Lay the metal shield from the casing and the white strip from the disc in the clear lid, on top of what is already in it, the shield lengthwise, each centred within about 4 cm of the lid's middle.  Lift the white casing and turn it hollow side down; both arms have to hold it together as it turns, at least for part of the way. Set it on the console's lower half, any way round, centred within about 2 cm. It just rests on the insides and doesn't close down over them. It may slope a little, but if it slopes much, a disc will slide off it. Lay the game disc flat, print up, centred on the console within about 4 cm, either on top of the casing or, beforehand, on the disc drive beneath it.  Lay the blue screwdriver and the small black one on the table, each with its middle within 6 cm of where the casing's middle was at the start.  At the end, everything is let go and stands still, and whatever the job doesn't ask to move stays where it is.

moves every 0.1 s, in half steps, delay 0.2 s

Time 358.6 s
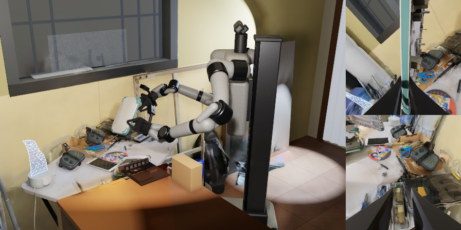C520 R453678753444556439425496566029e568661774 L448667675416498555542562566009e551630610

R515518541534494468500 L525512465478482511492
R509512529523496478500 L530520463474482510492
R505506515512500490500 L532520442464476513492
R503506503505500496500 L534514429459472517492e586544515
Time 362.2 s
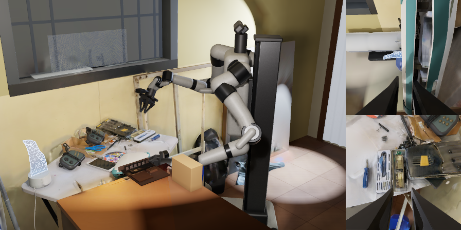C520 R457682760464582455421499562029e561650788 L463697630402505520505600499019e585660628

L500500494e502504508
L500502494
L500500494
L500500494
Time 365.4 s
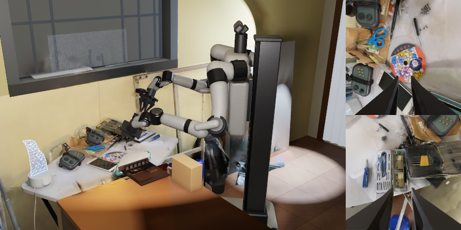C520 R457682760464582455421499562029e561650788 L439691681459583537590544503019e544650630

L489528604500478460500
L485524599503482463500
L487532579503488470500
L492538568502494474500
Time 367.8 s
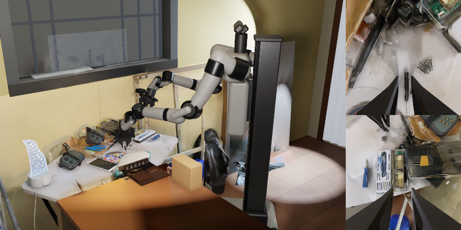C520 R457682760464582455421499562029e561650788 L436713708492594533598501521019e521644663

L503502501501500497481
L504504501499500498494
L504504499499500498495
L504504499500500500495
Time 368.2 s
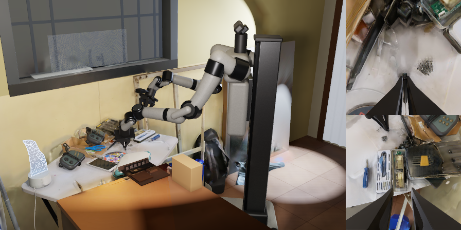C520 R457682760464582455421499562029e561650788 L436713709492594533598501521006e522644663

L504488499
L502472499
L501464497
L501462497
L501476497
L501490497
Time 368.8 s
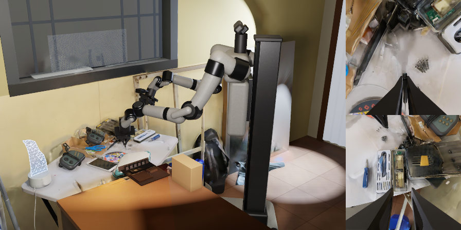C520 R457682760464582455421499562029e561650788 L436707709492594533598501521006e522644661

L504500499
L504502499
L504502501
L504502501
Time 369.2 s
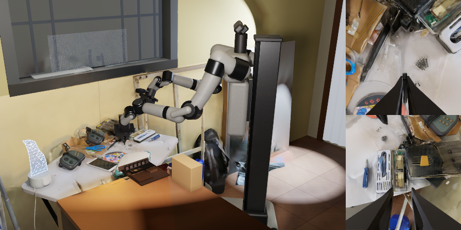C520 R457682760464582455421499562029e561650788 L435706709491594533598502521006e522644660

L504502499
hold
hold
hold
hold
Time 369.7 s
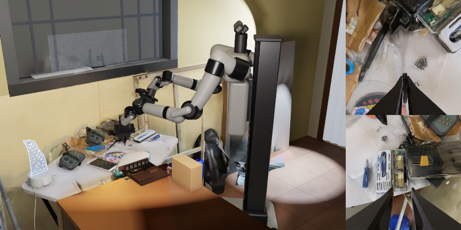C520 R457682760464582455421499562029e561650788 L436706708492594533598501521006e522644660

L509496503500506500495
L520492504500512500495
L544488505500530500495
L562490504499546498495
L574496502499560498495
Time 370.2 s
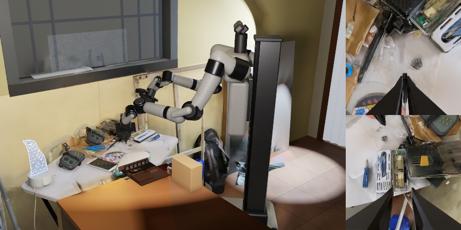C520 R457682760464582455421499562029e561650788 L440704710495594534599501512006e523644656

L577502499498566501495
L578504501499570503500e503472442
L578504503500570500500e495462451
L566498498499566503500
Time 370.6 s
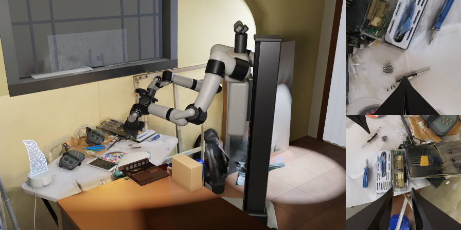C520 R457682760464582455421499562029e561650788 L457704713512594533594500465000e525643646

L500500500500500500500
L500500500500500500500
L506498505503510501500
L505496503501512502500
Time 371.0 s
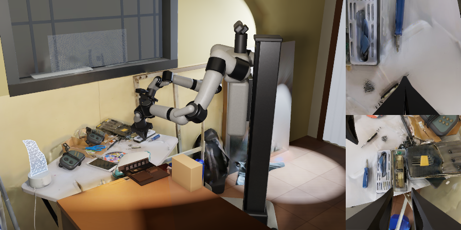C520 R457682760464582455421499562029e561650788 L463704712518594529586499449000e525639642

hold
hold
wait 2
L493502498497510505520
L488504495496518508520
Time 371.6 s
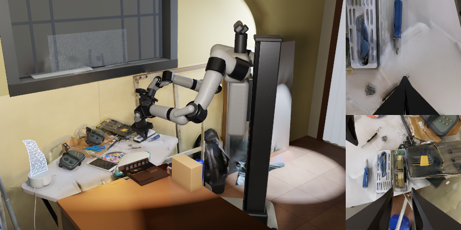C520 R457682760464582455421499562029e561650788 L464704713519594528583500444000e525639642

L474506491490534516516
L467504494488548521500e463456524
L463502495486552523500e460450532
L452496494487552527500
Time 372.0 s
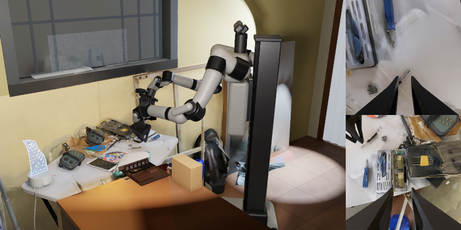C520 R457682760464582455421499562029e561650788 L462707710518597517568501427020e521636645

L452498494487552525500
L460504498486554523500
L470502503491542518500
L477498507496528514500
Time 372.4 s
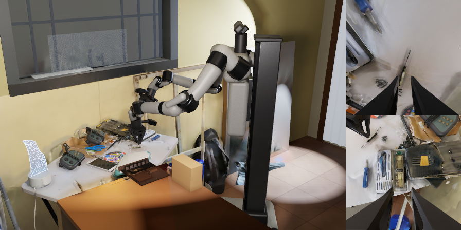C520 R457682760464582455421499562029e561650788 L453708707504600502536500407020e516629651

L487496506500514506500
L495498506
L497498505
L498496507
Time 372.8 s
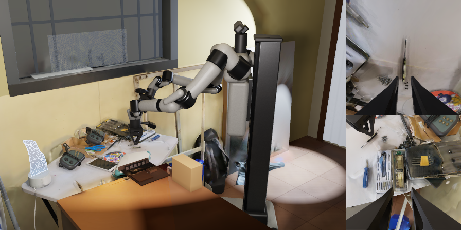C520 R457682760464582455421499562029e561650788 L451708707500600499524499403020e514627655

L497496505
L497496505
L497498505
L497498505
L499498503
hold
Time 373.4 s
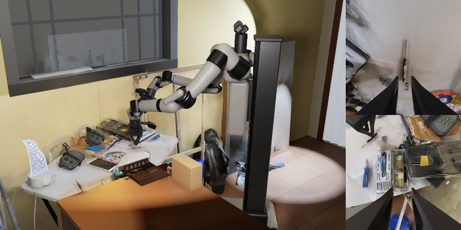C520 R457682760464582455421499562029e561650788 L451708707500600499523499403020e513627655

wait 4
L498514501
L499526503
L503536501
L506536505
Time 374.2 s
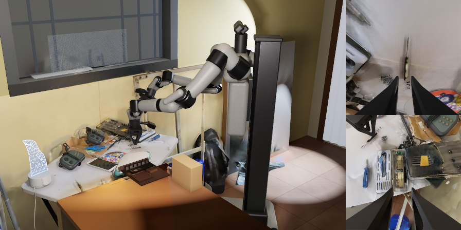C520 R457682760464582455421499562029e561650788 L450709707498600500523500403020e513627656

L507524502
L507512502
L504504501500500500481
L503502501500500500481
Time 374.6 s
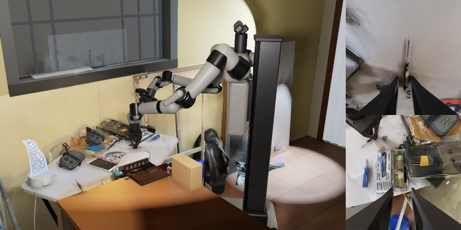C520 R457682760464582455421499562029e561650788 L450714707499600499523500403020e513628659

L503504501500500500493
L504506499500498500495
L503504497500498500495
L501502497500498500495
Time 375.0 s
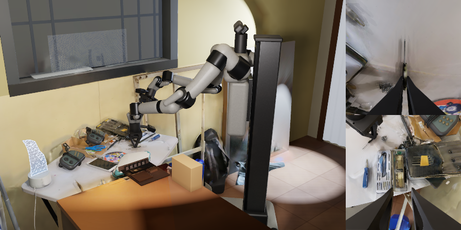C520 R457682760464582455421499562029e561650788 L450713708498600500523501403006e513628659

L501486497
L502472499
L499462496
L496460495
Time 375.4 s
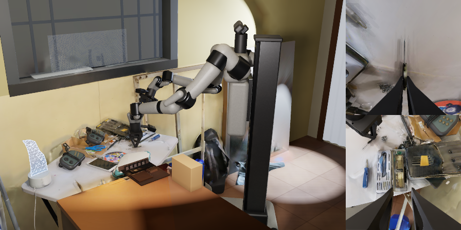C520 R457682760464582455421499562029e561650788 L451712709499600501524501403006e514628657

L496474495
L496490495
L501500496
hold
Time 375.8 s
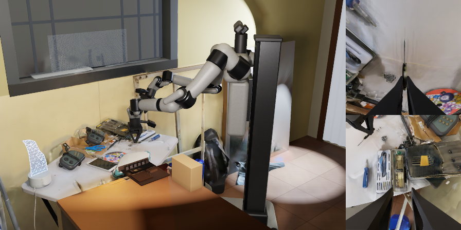C520 R457682760464582455421499562029e561650788 L450707708498600501524501403006e514627654

hold
hold
hold
hold
hold
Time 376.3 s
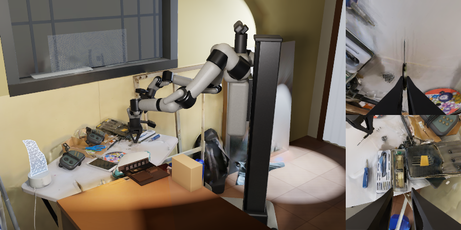C520 R457682760464582455421499562029e561650788 L450707708498600500524501403006e514626653

L509496503498502501495
L521492506498504501495
L545488511500512500495
L566488511499516498495
L592498513499530498495
L606502517500540500495
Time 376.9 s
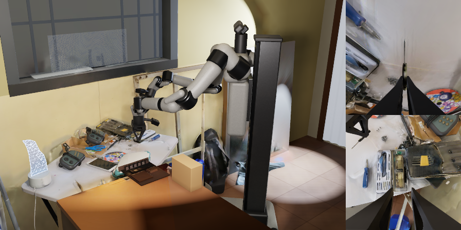C520 R457682760464582455421499562029e561650788 L459704711498600500516500401006e516626649

L602510518500542500495
L589516516500538500495
L546530507500520500495
L518544503502508499495
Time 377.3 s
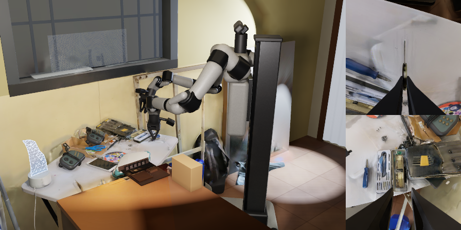C520 R457682760464582455421499562029e561650788 L478705715498600500490499401006e519628642

L500540500
L502528506e498506513
L499510511e495498512
L495502506
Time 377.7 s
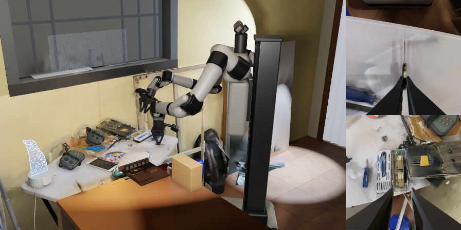C520 R457682760464582455421499562029e561650788 L481713714499600500487500401006e520630642

L495498504
L497498505
L497498505
L497498505
L497498505
hold
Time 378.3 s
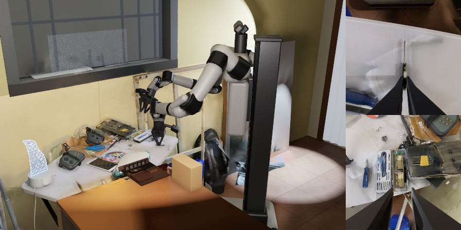C520 R457682760464582455421499562029e561650788 L481713715499600500486500401006e520630643

hold
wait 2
L500500500500500500514
L500500500500500500511
L500500500500500500509
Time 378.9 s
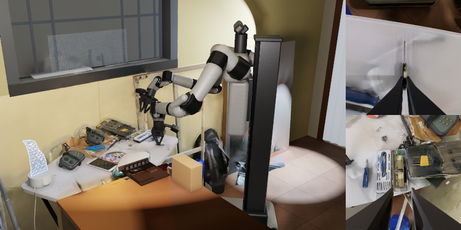C520 R457682760464582455421499562029e561650788 L481713715499600500486500401006e520630643

hold
hold
hold
L500488500
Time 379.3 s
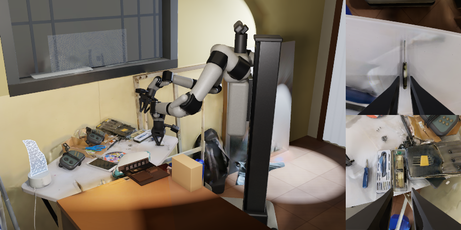C520 R457682760464582455421499562029e561650788 L481713715499600500486500401016e520629643

L500476500
L487456493503488497507
L476448482505474494508
L451466469510450493505
L439486465514436491500
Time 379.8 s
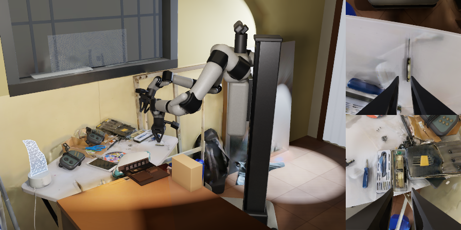C520 R457682760464582455421499562029e561650788 L481707716500600503490503401020e519628642

L439502460515432487500
L448510462516434484500
L443506465519432486500
L441504466519432488500
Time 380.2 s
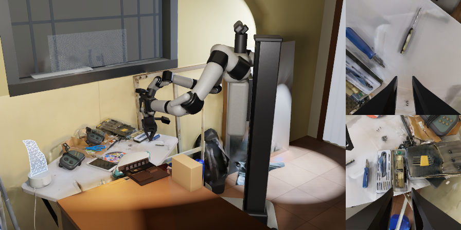C520 R457682760464582455421499562029e561650788 L467703710503599516537513408023e521628637

L442506464517432486500
L444506463517434486500
L443504465519434486500
L442504468519432486500e503510503
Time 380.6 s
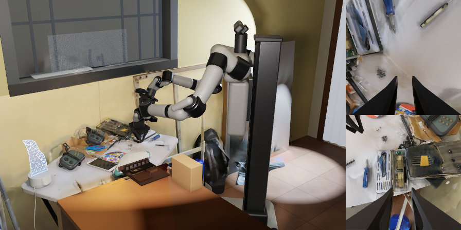C520 R457682760464582455421499562029e561650788 L454703704500595530575520437023e523631635

L442506470519434486500e500512508
L442500476519434488500
L438498475519434488500
L444504474521434485500
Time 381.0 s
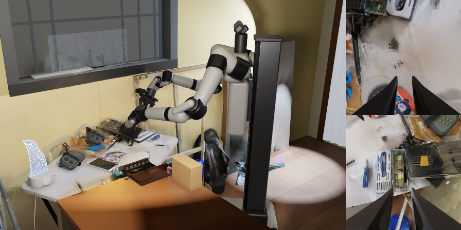C520 R457682760464582455421499562029e561650788 L441703697491591541597518481023e524633637

L446506475521434485500
L445504477519436488500
L448508481519440488500
L453512485517444488500
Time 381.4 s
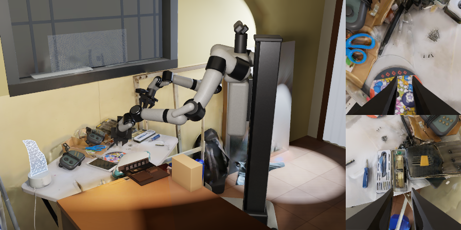C520 R457682760464582455421499562029e561650788 L428702690478586545595510529023e522637642

L477520493512466492500
L493524504507488496500
L499516504
L500506500
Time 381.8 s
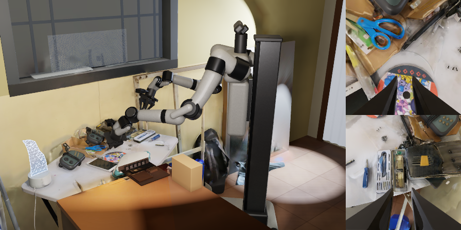C520 R457682760464582455421499562029e561650788 L422706688470584546585502552023e521639649

hold
L497496499
L497496499
L497496499
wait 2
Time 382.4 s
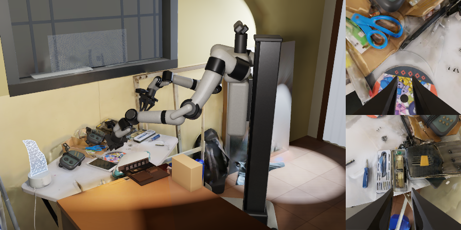C520 R457682760464582455421499562029e561650788 L423707688471584546585501552023e520639650

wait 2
L499508498
L501518497
L505532494
L507538496
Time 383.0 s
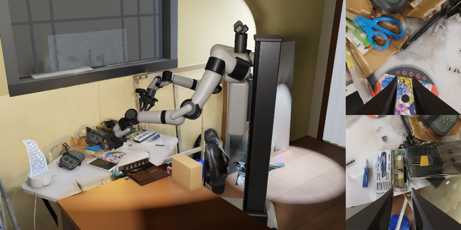C520 R457682760464582455421499562029e561650788 L422708688470584546585501553023e520639650

L515538495
L521536493
L530530495
L542532495
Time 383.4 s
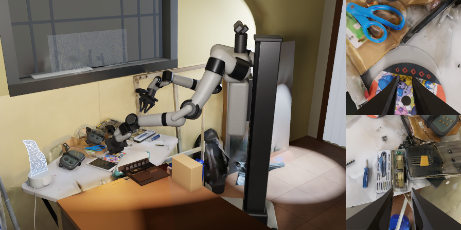C520 R457682760464582455421499562029e561650788 L423712687469583547585502552023e522641650

L563532495498498494500
L577530499498498492500
L586532500497500490500
L585530498498500492500
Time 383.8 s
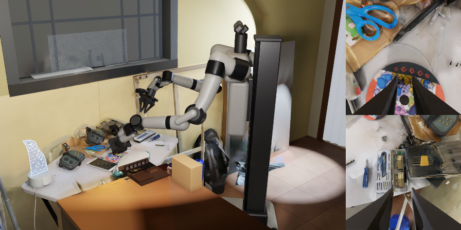C520 R457682760464582455421499562029e561650788 L430712688467582547585504553023e528646645

L586530500498500492500
L588532500498500492500
L588532500497500490500
L589532497497500490500
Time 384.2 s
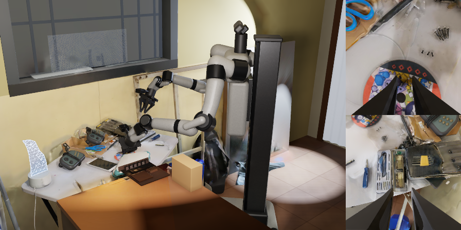C520 R457682760464582455421499562029e561650788 L442712690466582547585505553023e538650637

L591532497499500490500
L592532499499500490500
L591532495497498490500
L590532493497498490500
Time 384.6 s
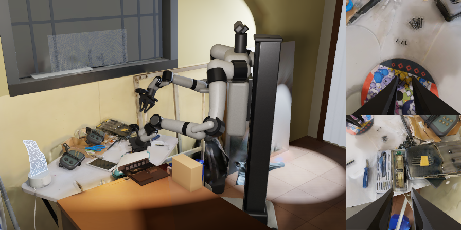C520 R457682760464582455421499562029e561650788 L453712691466581547585505552023e546653632

L590532493496498489500e547500471
L590532493496500489500e545498471
L592532494496500489500
L595534495498500488500
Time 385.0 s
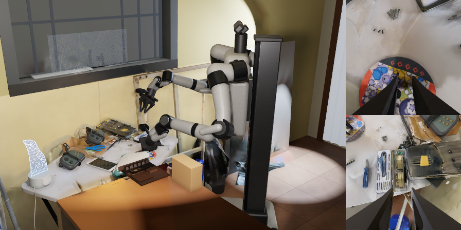C520 R457682760464582455421499562029e561650788 L466712691466581547585505553023e556654627

L592534492496498489500
L589534491496500489500
L577534491496500489500
L562534489496500489500
